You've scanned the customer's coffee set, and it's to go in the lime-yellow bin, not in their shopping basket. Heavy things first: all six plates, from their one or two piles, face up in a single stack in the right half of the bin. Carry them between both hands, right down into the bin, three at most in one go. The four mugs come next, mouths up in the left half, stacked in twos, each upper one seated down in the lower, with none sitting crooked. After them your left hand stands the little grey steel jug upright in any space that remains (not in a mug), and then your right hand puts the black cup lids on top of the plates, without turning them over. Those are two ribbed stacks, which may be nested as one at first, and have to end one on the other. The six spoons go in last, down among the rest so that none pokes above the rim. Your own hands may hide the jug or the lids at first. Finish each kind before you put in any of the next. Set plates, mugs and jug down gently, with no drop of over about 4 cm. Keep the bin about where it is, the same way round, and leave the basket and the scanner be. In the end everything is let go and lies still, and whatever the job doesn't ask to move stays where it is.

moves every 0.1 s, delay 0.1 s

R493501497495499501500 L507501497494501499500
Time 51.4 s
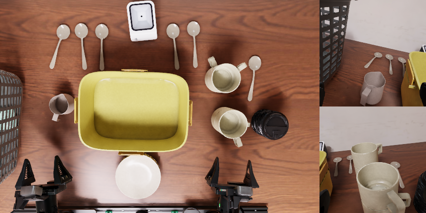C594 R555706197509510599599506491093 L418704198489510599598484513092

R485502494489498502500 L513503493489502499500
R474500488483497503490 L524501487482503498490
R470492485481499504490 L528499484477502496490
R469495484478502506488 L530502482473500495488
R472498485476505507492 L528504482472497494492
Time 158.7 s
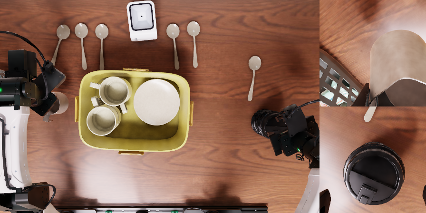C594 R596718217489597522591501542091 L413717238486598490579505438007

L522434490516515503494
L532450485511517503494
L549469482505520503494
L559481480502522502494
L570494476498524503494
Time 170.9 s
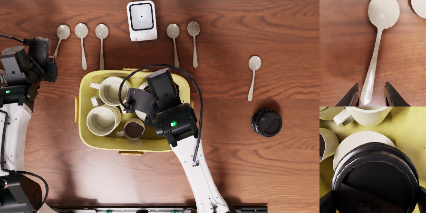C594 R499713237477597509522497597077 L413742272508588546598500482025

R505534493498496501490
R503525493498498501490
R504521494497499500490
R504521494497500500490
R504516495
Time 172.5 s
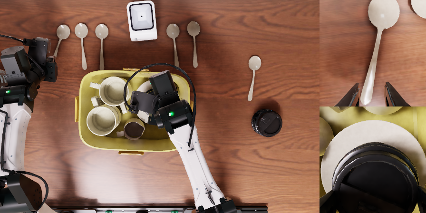C594 R500730235476597504518500598077 L413742272508588546598500482025

hold
R500501499499500499516 L500487501
R500501499499500499516 L499473503502500500500
R499477503503500501514 L499489502501500500500
R497452507506500502500 L500508499
R498434509508503502500 L500512497
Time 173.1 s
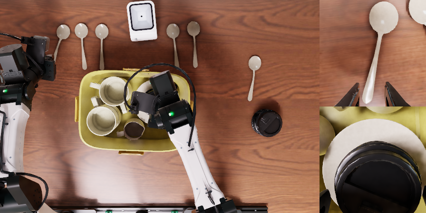C594 R501729234477597502518502598091 L412739273508588547598501482025

R498424512510506501500 L501513492
R510433506508511500500 L501513490496500500500
R519444504507515500500 L501512491496500500500
R544463496504519499500 L501512491496500500500
R564475492502523498500 L501511491496500500500
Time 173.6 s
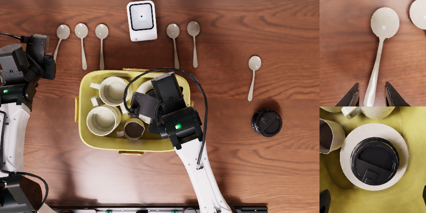C594 R504708234477597507525499597091 L412739274508587549598501482025

R580483486500524497500 L501511492496500500500
R583487486501523497500 L501508494
R582490486501521497500 L500505496
R582492486502520497500 L500503497
R580493486502518498500
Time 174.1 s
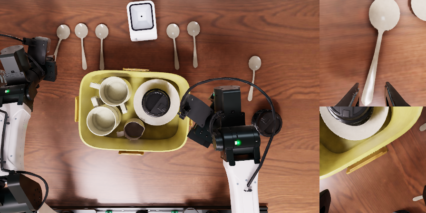C594 R536704227481598511554501584091 L412742272508588546598500482025

R579495486502516498500
R579502487501515499500
R578509487499515500500
R579508489501515499500
R579506493503515499500
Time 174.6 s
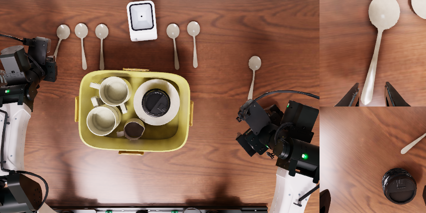C594 R571704221487598516576500565091 L413742272508588546598500482025

R566518492501514501500
R555529492499513502500
R532541496500512503500
R514552498499512503500
R501558499498509504500
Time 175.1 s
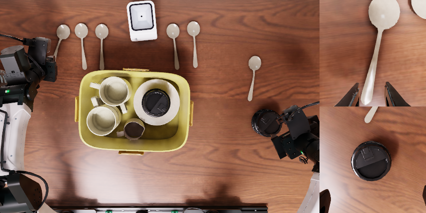C594 R596713217493597522588496548091 L413742272508588546598500482025

R498556498497509505500
R498538498497506505500
R497522498496505504500
R499509501498503503500
R500506502499503502500
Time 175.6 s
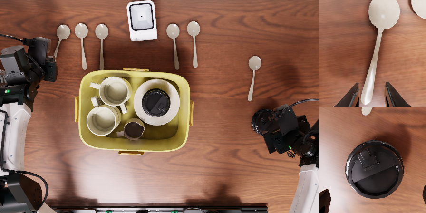C594 R596728216491597521590499543091 L413742272508588546598500482025

R500506502499503502500
R500506502499503502500
R500506502
R501503502
R501501502
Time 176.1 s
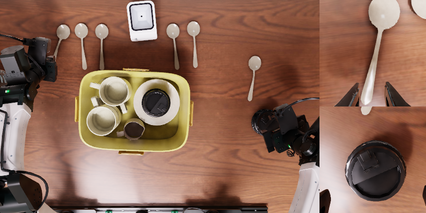C594 R595730216490597520591501541091 L413742272508588546598500482025

R501499502
R501498502
R501498502
R501498502
R501498502
R501498501
R501498501
R501498502
R501498501
R501499501
hold
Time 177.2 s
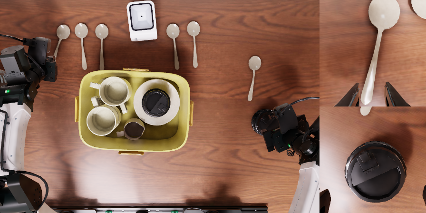C594 R595730217490597520592501540091 L413742272508588546598500482025

hold
R501510501
R501521502
R499531498
R494539491496499503500
R492531488495499503500
R492520489496499503500
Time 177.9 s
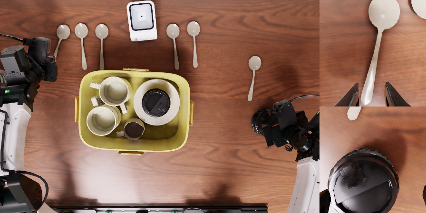C594 R598735220493597524592497540091 L413742272508588546598500482025

R493510491497499502500
R493510490497499502500
R493510490496499502500
R493510490496499502500
R494510490497500502500
R494509491497500501500
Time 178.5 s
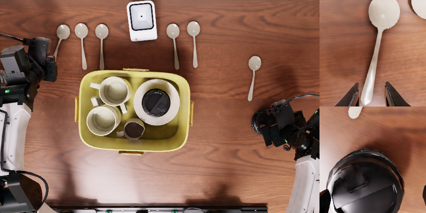C594 R597738220492597524592498540091 L413742272508588546598500482025

R494509490496500501500
R495509490496499501500
R495509490496500501500
R495509491496499501500
R495509491496499501500
R495509491496499501500
R495509491496500501500
R495509491496500501500
R500490500500500498500
R506470508504499495500
R501480499500499498500
R496490492497500500500
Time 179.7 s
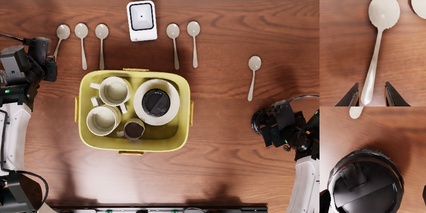C594 R597737220491597524592499540091 L413742272508588546598500482025

R496494492
R499493496
R499492497
R499492497
R499493497
R500492497
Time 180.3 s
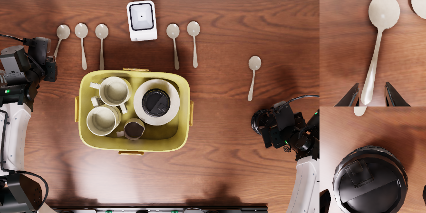C594 R596737218489597522592501540091 L413742272508588546598500482025

R500492498
R501493499
R501494499
R500498499
hold
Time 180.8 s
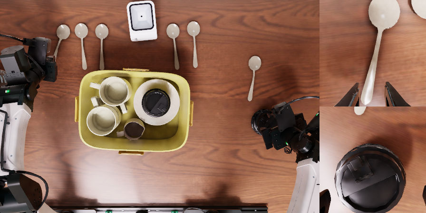C594 R596735218491597522592499540091 L413742272508588546598500482025

hold
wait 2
R495505496499499501500
R489510493498499502500
R491514495
R496513500
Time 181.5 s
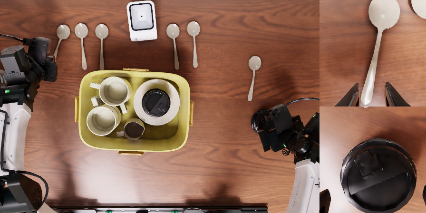C594 R595737215489598519592502540091 L413742272508588546598500482025

R502509506
R503508506502500499500
R503508505
R501508503
R500507501
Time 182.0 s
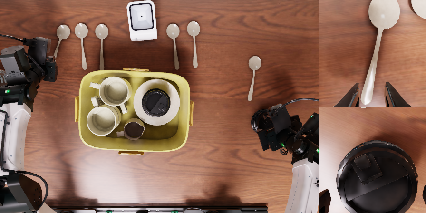C594 R595739216491597521592500540091 L413742272508588546598500482025

R500506502
R500505502
R500505502
R500505502
R500505501
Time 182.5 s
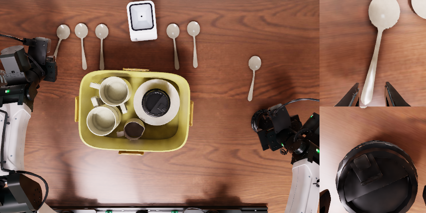C594 R595739216491597521592499540091 L413742272508589546598500482025

R499505500
R499505500
R499504500
R499502500
hold
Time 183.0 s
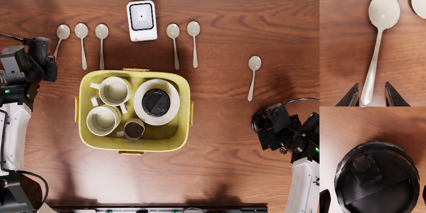C594 R595740216491597521592500540091 L413742272508589546598500482025

hold
hold
R500500501500500501460
R500500501500500501460
R500500501500500500460
R500500501500500500460
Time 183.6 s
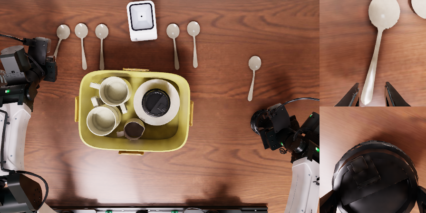C594 R595740216491597521592500540076 L413742272508589546598500482025

R500500501500500500460
R500500501500500500460
R503474506503499498490
R506448510506498496490
R506422511507496495490
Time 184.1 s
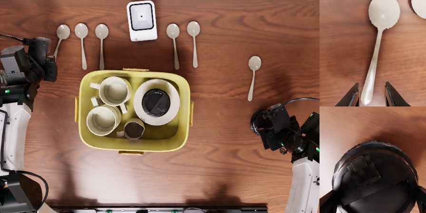C594 R595740216490598520592501540076 L413742272508589546598500482025

R506404510508493494490
R498400508509490493490
R492406509510488492490
R475421508508485493490
R464431508507484493490
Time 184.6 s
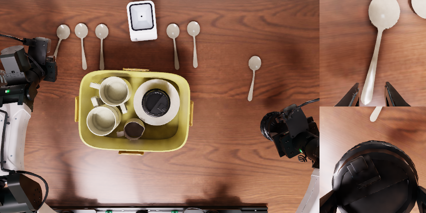C594 R593709217489598518588502547076 L413742272508589546598500482025

R447442510506482494490
R437448512507481494490
R429463514505481495490
R427475514503483497490
R427482513503485497490
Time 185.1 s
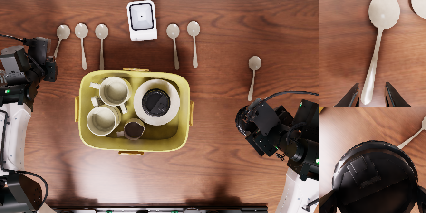C594 R566695223485598515571500571076 L413742272508589546598500482025

R427486514503486498490
R427492515502487499490
R427496515501487499490
R427499514501487499490
R427501514501486499490
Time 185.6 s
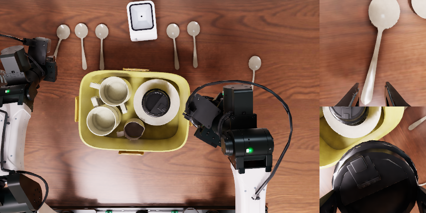C594 R531692230482598512550499587076 L413742272508589546598500482025

R431504513502486501490
R434508513503485502490
R454517509501486501490
R469525505499486501490
R486534503500488501490
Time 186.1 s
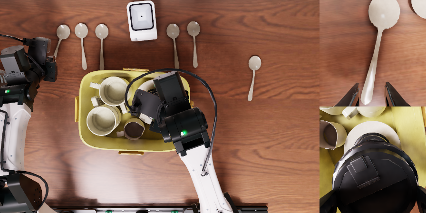C594 R504698234479598507531500595076 L413742272508589546598500482025

R495541502501488501490
R503527494499492500490
R504500493501494501490
R502482498505496503490
R501480499505497503490
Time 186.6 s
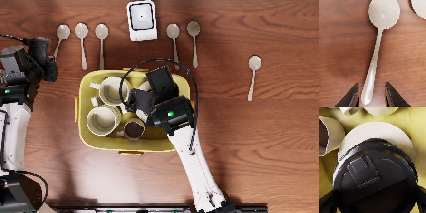C594 R501716235480598499520505598076 L413742272508589546598500482025

R501481499505498503490
R502481499505499503490
R502482499504499502490
R501487499503499502490
R501495500
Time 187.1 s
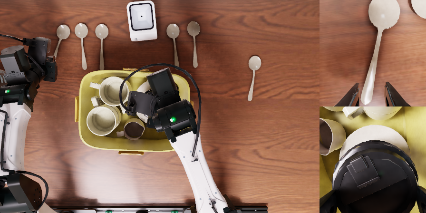C594 R500712235478597503518501598076 L413742272508589546598500482025

hold
hold
R502501501
R502501500
R501501501
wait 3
R500511500
R500520501
R501523499
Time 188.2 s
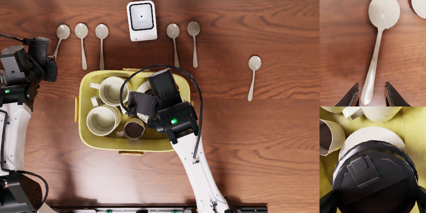C594 R500713235477597504517500598076 L413742272508589546598500482025

R501518498
R500508499
hold
hold
hold
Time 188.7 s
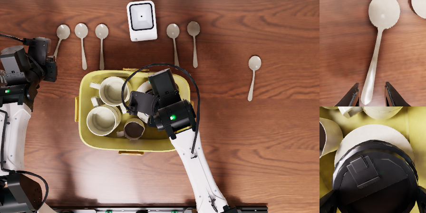C594 R500718235477597503517501598076 L413742272508589546598500482025

R500501499500500499517 L499508505501501500500
R500501499500500499517 L498516511
R499490502500500499514 L499528508
R498479505 L499534505
R508464510505504499500 L499521503
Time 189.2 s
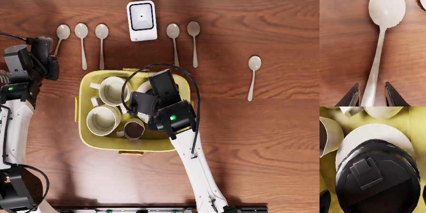C594 R501716234477597502517502598091 L412748274508588546598501482025

R519463515508509498500 L500513499
R545484510506519496489 L500506499
R564493509507528495489 L499504500
R578497506508535496484 L500504500
R581500506509539497489 L500504500
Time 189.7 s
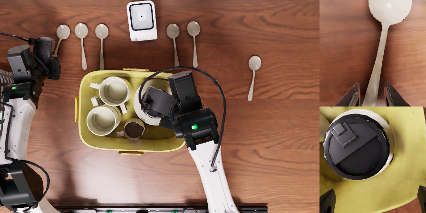C594 R514708237480597515535493593078 L412751274508588546598501482025

R581502506509540499484 L500504500
R581501505509540501489 L500504499
R578501505510539504485 L500503500
R576501505511538507489
R573504504512537509485
